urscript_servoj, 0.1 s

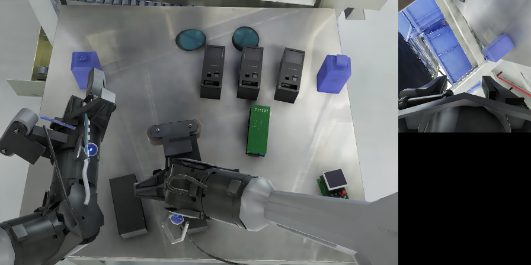R joints 68 106 -70 -22 49 70, 212 33 28, 34 5 -94, -16 99 0, 43. L joints -54 74 -26 -78 -58 -5, 307 185 164, 97 8 -23, -24 59 -77, 53. Camera -4 20 712, 41 -1 -91, 1 -100 2
servoj([1.1825, 1.8541, -1.2234, -0.3866, 0.8594, 1.2262]) # right
rq_move(126) # right
servoj([-0.9406, 1.2958, -0.4534, -1.3646, -1.0205, -0.0858]) # left
rq_move(97) # left

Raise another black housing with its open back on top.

servoj([1.1872, 1.8271, -1.2474, -0.3634, 0.9122, 1.2005]) # right
rq_move(255) # right
rq_move(94) # left
